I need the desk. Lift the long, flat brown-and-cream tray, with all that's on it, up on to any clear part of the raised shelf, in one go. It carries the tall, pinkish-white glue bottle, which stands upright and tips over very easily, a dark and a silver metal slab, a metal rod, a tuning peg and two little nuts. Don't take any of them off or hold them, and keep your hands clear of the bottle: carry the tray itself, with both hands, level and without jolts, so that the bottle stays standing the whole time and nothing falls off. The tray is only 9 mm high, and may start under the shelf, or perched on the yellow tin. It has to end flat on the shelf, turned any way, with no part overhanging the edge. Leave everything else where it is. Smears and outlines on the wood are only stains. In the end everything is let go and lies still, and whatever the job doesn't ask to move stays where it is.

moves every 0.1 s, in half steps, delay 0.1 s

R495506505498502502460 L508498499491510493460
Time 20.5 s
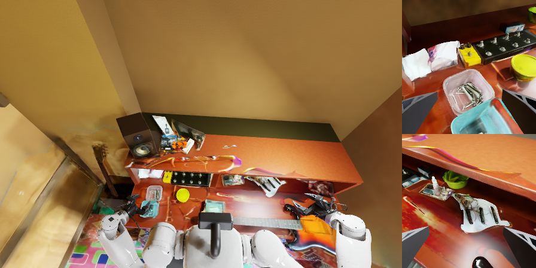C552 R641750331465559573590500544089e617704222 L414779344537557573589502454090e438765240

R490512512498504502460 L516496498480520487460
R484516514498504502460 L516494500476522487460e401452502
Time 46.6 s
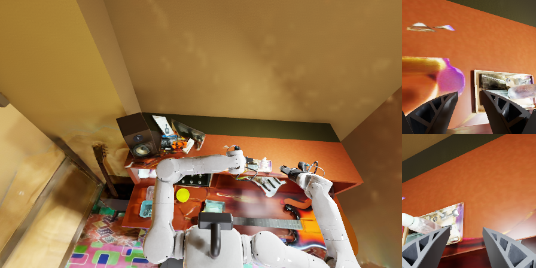C552 R622731369490568573590537477040e630707246 L564731384535580549593466489039e462690345

hold
hold
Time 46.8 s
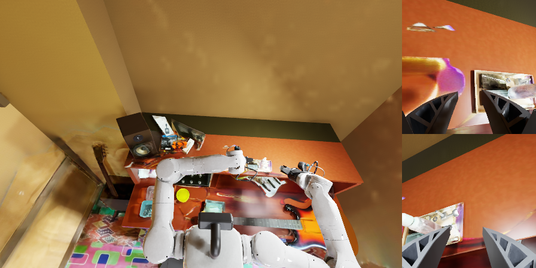C552 R622731369490568573590537477040e630707246 L564731384535580549593466490039e462690345

hold
hold
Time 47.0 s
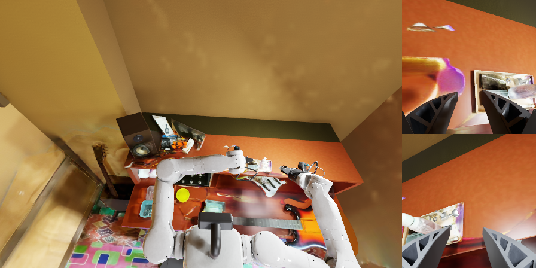C552 R622731369490568573590537477040e630707246 L564731384535580549593466490039e462690345

done
